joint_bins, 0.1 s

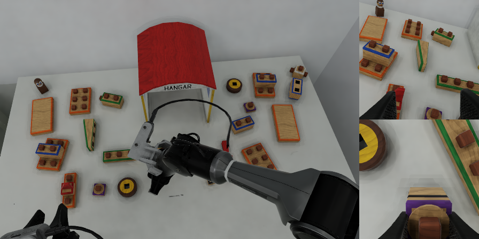R joints 49 114 -81 -2 40 -12, 297 60 69, 23 26 -94, 88 -47 9, 31. L joints -2 8 -4 -7 19 -9, 183 282 178, 93 -2 -36, 8 -96 26, 50. Camera 31 36 772, 50 -6 -86, -11 -99 0

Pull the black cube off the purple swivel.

128 126 136 126 111 122 0 125 134 123 124 131 118 136
